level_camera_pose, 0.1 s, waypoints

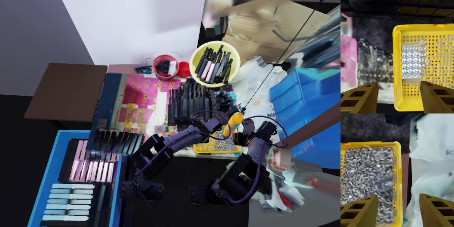R 371 917 346, -2 88 48, 100 1 1, 45. L 134 917 350, 1 94 33, 100 -1 1, 46. Camera 1003, 0 88 47, 100 0 0
R593729337498588548600501501045 L534729337501594533600499501046

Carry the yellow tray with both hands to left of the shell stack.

R593730337498587549600501501045 L533730337499594535600501502045
